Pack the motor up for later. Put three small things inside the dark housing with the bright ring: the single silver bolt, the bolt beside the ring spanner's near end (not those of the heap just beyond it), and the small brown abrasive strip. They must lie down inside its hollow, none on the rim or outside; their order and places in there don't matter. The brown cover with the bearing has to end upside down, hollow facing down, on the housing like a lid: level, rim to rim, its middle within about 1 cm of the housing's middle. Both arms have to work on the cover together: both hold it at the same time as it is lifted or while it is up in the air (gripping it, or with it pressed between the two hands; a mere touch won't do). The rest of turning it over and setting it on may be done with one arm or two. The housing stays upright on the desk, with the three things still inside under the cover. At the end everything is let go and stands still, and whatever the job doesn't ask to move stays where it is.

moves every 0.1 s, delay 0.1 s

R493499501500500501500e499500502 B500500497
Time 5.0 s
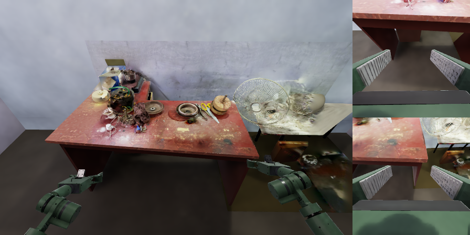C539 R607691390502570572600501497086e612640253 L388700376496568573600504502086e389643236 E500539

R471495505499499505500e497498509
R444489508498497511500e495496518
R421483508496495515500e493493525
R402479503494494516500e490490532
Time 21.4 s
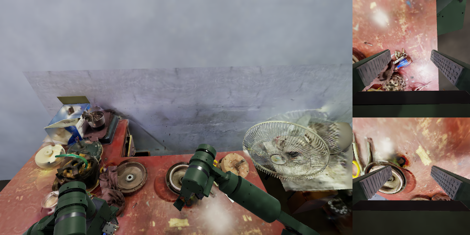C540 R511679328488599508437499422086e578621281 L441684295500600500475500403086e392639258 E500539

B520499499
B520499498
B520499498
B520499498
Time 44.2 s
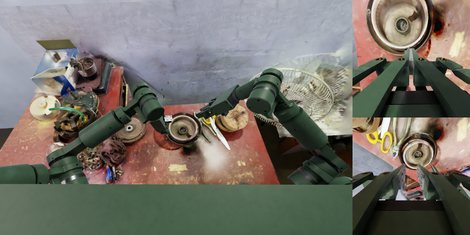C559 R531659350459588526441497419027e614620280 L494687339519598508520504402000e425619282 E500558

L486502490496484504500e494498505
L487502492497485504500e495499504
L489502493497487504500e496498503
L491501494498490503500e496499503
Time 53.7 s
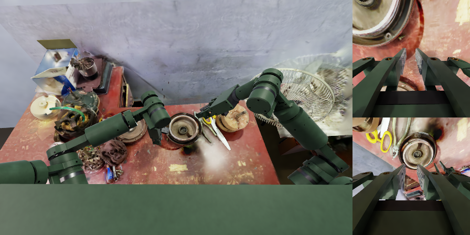C559 R531659350459588526441497419027e614620280 L485698333501600500480501402022e425617285 E500558

L499500503500534501500
L499499503500523501500e506501497
L500499501500512500500e507504493
L501501498
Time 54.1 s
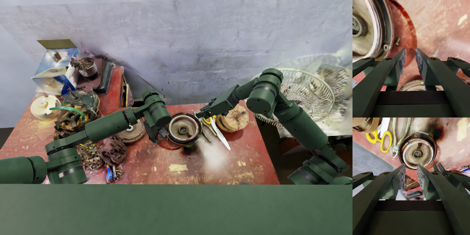C559 R531659350459588526441497419027e614620280 L485698334500600500438500422022e425614287 E500558

hold
hold
hold
L500500500500499500500e501499501
L501500500500496500500e501499501
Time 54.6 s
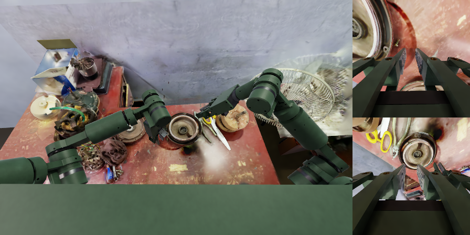C559 R531659350459588526441497419027e614620280 L485698333500600500438500422022e425615287 E500558

L502500500500492500500e501498501
L502500500500489500500e501498502
L502500500500486500500e500498502
L503499500500484500500e500497503
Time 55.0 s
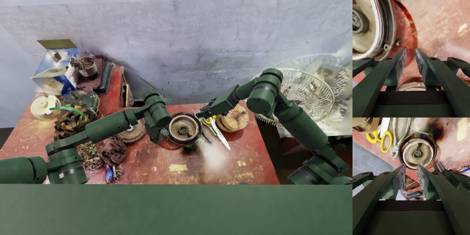C559 R531659350459588526441497419027e614620280 L485698333500600500449500414022e425614287 E500558

L503499501500482499500e500497503
L503500501500480499500e499497503
L503500500500479500500e500496504
L503500500500478500500e501496504
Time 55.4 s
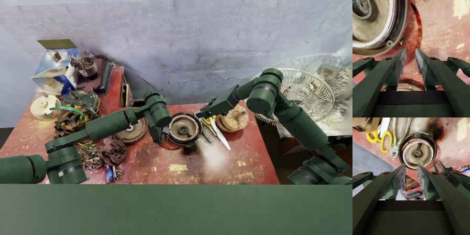C559 R531659350459588526441497419027e614620280 L487698333501600500476500403022e425613289 E500558

L503500501500477500500e500497503
L503500501500477500500e500496503
L503499500500478500500e499497503
L503499500500478500500e499497503
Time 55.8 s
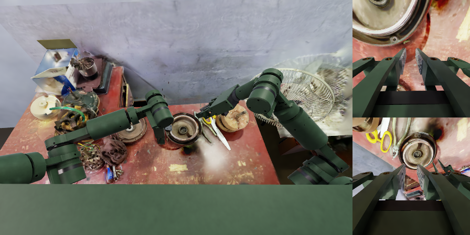C559 R531659350459588526441497419027e614620280 L488698334501600500512500401022e426612290 E500558

L502500500500479499500e499497503
L502500500500481499500e498498503
L501500500500483500500e500497502
L501500500500485500500e501497502
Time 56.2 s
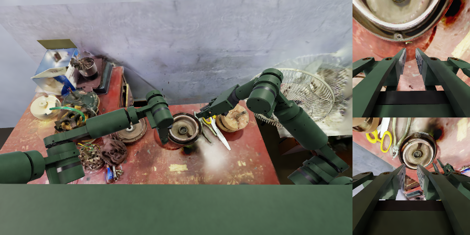C559 R531659350459588526441497419027e614620280 L489698333502600501542500409022e425611291 E500558

L501501500500488500500e501498502
L500500501500492500500e501498502
L500500501500495500500e501498501
Le501499500
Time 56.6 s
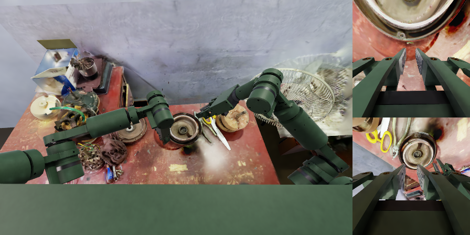C559 R531659350459588526441497419027e614620280 L489698334502600501555500417022e425610292 E500558

hold
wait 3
L502502501
L503504502
L505506503500500500506
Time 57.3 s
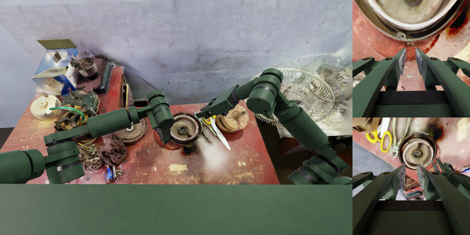C559 R531659350459588526441497419027e614620280 L490699334502600501556500417022e426610291 E500558

L505507504500501500506e517505489
L504505503500501500505e517508486
L504504499
L502502500
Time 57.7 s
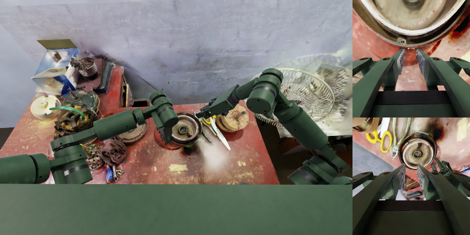C559 R531659350459588526441497419027e614620280 L492701335502600501556500417027e431611288 E500558

L501502501
L501502501e509504492
Le510504491
L502501498
